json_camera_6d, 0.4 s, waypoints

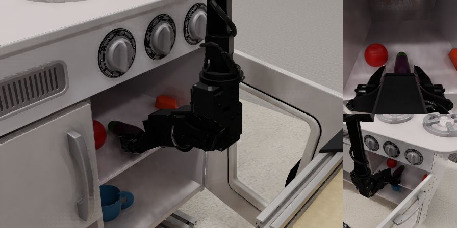R -49 30 634, -68 0 73, 69 -34 64, 45. Camera 510, 0 -87 -49
{"arm": {"position": [-0.049, 0.030, 0.634], "rotation": [-0.248, -0.941, -0.229, 0.692, -0.338, 0.638], "gripper": 0.045}}

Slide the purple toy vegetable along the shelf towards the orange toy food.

{"arm": {"position": [-0.060, 0.031, 0.650], "rotation": [-0.279, -0.934, -0.224, 0.697, -0.357, 0.622], "gripper": 0.046}}
